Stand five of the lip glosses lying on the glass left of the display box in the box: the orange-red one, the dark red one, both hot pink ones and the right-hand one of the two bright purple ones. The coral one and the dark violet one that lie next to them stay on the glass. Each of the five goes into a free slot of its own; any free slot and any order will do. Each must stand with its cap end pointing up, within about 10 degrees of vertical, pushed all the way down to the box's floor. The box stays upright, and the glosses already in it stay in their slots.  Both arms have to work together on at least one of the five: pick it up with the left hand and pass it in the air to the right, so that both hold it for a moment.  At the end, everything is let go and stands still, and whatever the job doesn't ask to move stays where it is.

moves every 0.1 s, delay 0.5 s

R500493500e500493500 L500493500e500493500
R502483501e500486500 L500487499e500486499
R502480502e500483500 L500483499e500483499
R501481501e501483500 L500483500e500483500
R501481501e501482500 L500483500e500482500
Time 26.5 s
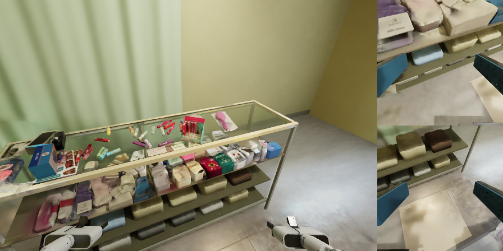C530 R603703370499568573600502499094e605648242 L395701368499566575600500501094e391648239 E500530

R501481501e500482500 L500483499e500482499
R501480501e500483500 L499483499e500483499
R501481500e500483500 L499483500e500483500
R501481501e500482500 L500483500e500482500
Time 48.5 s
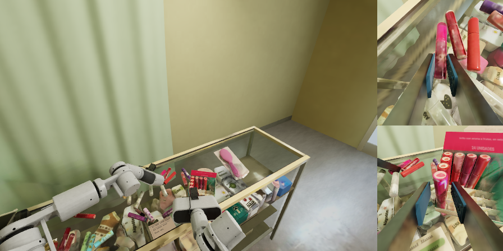C531 R509658377490545589599500511029e562630254 L468672407528576559590500457015e407608303 E500530

R497471496489500528516e523503524 L519463477500520487490
R496474501489499526516 L523470473501523485490
R492479504489499527507 L523473472500523484490
R490480507489500528500 L523474473500523484490
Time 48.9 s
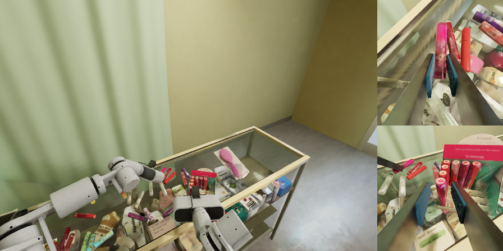C530 R504648379485549586599513510029e560629262 L467659411535575557587497450015e398604311 E500530

R489482509489500528500e520497524 L523475475500521485490
R487484512489500527500e524498526 L522477476499519486490
R488490519490499524500 L516483482499515490490
R487493524491500523500 L511487489499510493490
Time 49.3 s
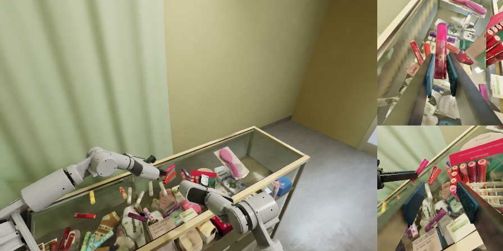C530 R502637378463552577584554504045e567630269 L476645400566564539562482424015e387602311 E500530

R490498522494500516500 L505493495500504497490
R493503519497500508500e510493517 L502497499
R497501510498500503500e510495512
R500499503
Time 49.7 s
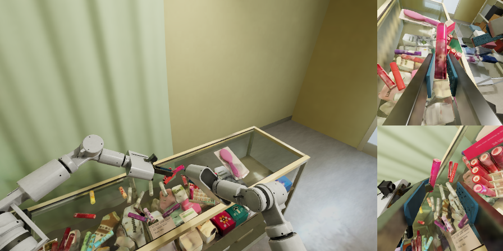C530 R497631383445547569559580493045e572629276 L483637391584550519536474410015e388598313 E500530

hold
hold
hold
R499501502500500500480
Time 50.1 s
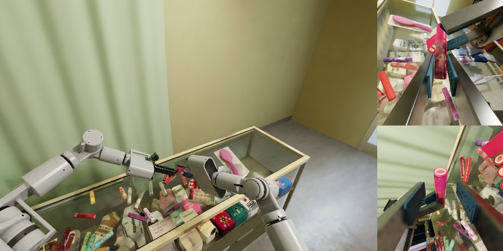C530 R494631392436540566542590486045e574626282 L486634389588546514529473408015e391596315 E500530

R499503505500500500480
R500501503500500500473
R500499501500500500483e505500502
R500500500500500500492e505500502
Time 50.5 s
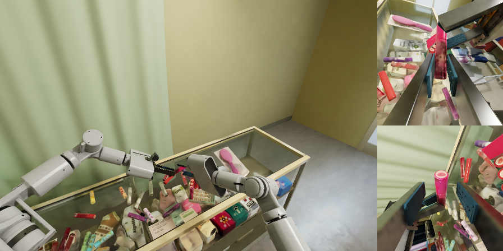C530 R494631392436540565542590486045e574625283 L486634389588546514529473408015e391596315 E500530

R500500500501500500493
R500500500500500500493
hold
hold
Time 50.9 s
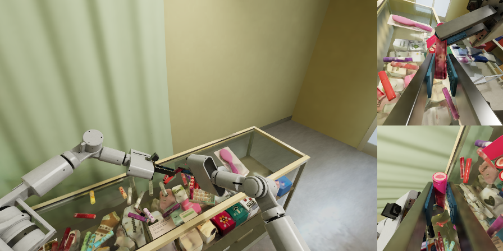C530 R493632393436541565542590486016e575625284 L486634389588546514529473408015e391596315 E500530

hold
hold
L500499499500500500518
L500499499500500500518
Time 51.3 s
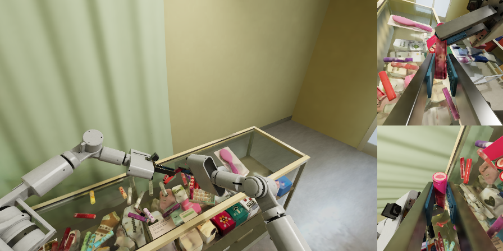C530 R493632393436540565542590486016e576625284 L486634389588546514529473408015e391596315 E500530

L500500500500500500512
hold
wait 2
R513496504502502499490 L489499504500496502500
R526493507504503498490 L478498507500491503500
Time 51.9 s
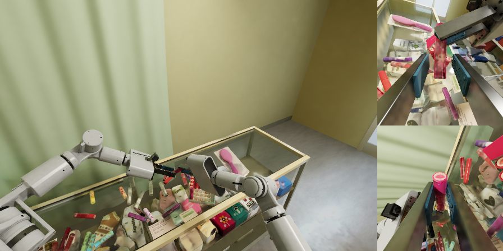C530 R493632393436540565542590486016e576625284 L486634389588546514529473408032e389597314 E500530

R534499500511509494490 L479510516501482507500
R537505493518514489490 L484521524502474511500
R535510488519515487490 L487524525503473512500
R533509486519516488490 L488524526504474512500
R533513487515513484490 L489525527503474512500
R535516488512510480490e495507463 L491525526503474512500
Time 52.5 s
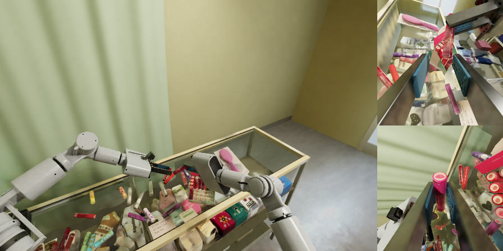C530 R503629395443536574545589491016e577628279 L479635393581552528546473415032e385601311 E500530

R521527496505505480490e499503483 L491526526503475512500
R505537502498501481490 L493527525502477510500
R499530504498500488490 L499522517501487506500
R496520505499500494490 L503518509500497502500
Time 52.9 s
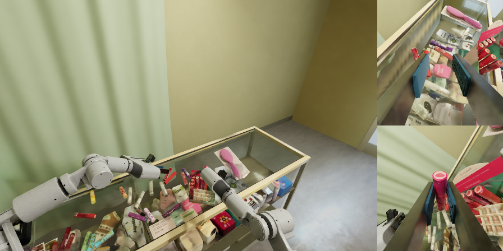C530 R517633390465524591560580502016e575636261 L474645404557561555577484438032e386607307 E500530

R498509503500500497490 L501510504
hold
hold
hold
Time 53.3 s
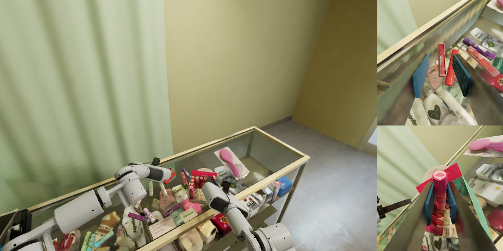C530 R524647389478527594581559502016e572637253 L471658415523566572595500470032e407612305 E500530

hold
R499506502499500499490 L502506504500500500487
R498512504499499498490 L505513508500501500487
R497510503499500495490 L503511505
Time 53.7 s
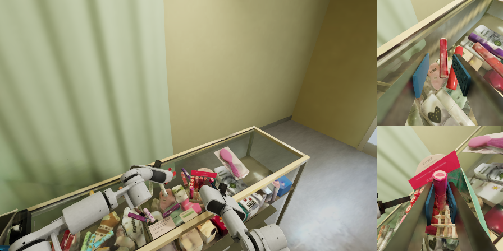C530 R523649390479528594582557502016e571636254 L471661416522566572596500471032e410612305 E500530

R495507501499500492490 L501508502
R495505500498500489490e493495507 L500507501
R495504501497500487490e494495510 L500505500
R496501502498500487490 L500504500e496497503
R496500501498500487490 L500504500e496497503
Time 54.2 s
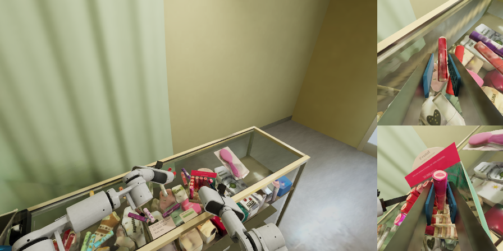C530 R522652391479529593584554502016e571636255 L472664418523566571595500470019e412611306 E500530

R495500500498500486490 L499503500
R494500500498500485490e497493516 L500504500
R492502501497500484490e499492522 L500504500
R492501503498500484490 L500503500
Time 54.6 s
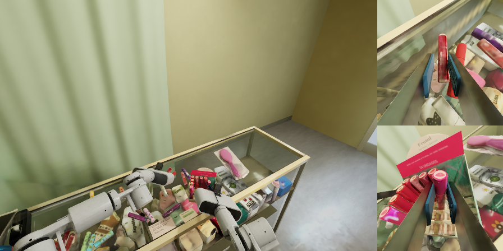C530 R520654391486536592593537500016e566633258 L472667418523566572595499470019e412611306 E500530

R493502502498501488490 L500503500
R493503501498500490490e499491517 L500502500
R496501501499500495490e506497514
hold
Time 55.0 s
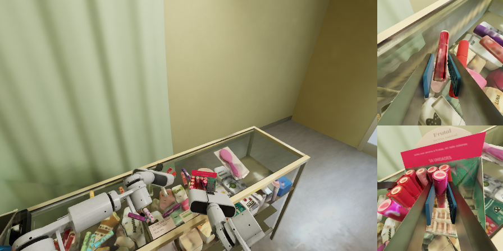C530 R518656391495542591599514499016e562630263 L472668418523566572595500470019e412610306 E500530

hold
hold
hold
hold
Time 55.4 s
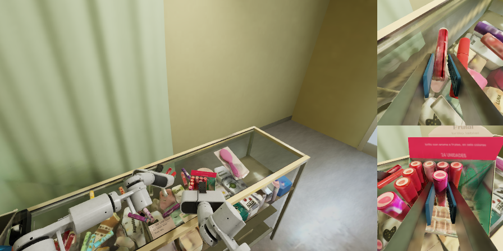C530 R515656392501544590600500499016e559626268 L472669418523566572595500470019e412611306 E500530

hold
hold
hold
hold
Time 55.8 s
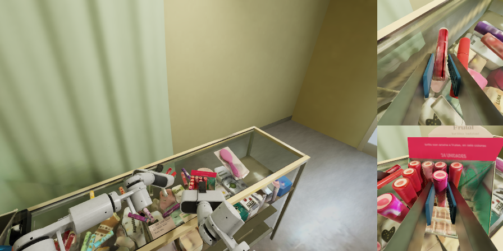C530 R515656392501544590600500499016e560626269 L472669418523566572595500470019e412611306 E500530

hold
R500500500500500500514 L500501500500500500488
R500500500500500500514 L500502500500500500488
R500500500500500500509e509501506 L500501500500500500492
Re509501507 L500500500500500500492
R500487491499499503500 L500484499500500500492
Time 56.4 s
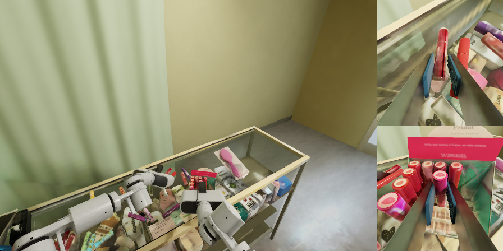C530 R515656392501544590600500499016e560626269 L472669418523566572595500470019e412611306 E500530

R499475481498499507500 L501469498
R499472485494499518500 L506460488500511495490
R499471492490498528500e527505515 L511456476500522490490
R496472496489497530516e530502522 L511464471499525488490
